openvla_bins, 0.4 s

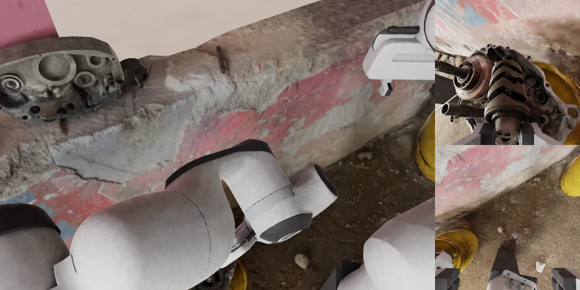R 350 -100 646, -1 62 78, 100 1 0, 78. L 17 225 790, -63 58 52, 48 -23 84, 20. Camera 965, 0 -63 -78

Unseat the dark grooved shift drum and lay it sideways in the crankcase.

128 128 128 128 128 128 254 128 136 132 183 75 107 0
